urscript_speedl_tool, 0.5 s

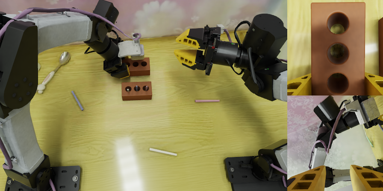R 98 406 333, -96 9 26, -1 93 -36, 30. L -50 591 397, 45 89 6, 8 3 -100, 52. Camera 634, 2 90 43, 100 -2 0

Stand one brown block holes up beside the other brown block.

speedl(in_tool([0.000, -0.001, 0.001, 0.01, 0.01, -0.01]), a=5) # right
rq_move(175) # right
speedl(in_tool([0.001, -0.004, -0.002, 0.01, 0.00, 0.00]), a=5) # left
rq_move(223) # left
